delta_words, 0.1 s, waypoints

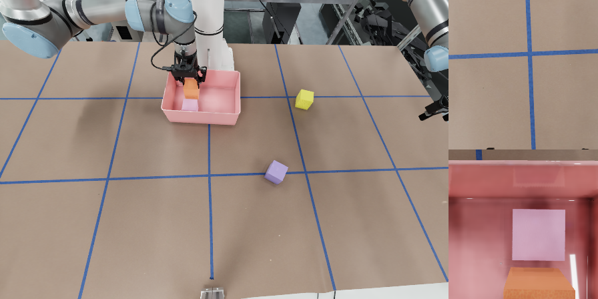R -115 602 579, 0 100 0, -100 0 2, 58. L 772 501 365, 2 100 1, -100 2 -1, 87. Camera 698, 4 91 41, 100 -5 0

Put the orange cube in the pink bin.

R left 4 down 42 tipaway 0 close 41
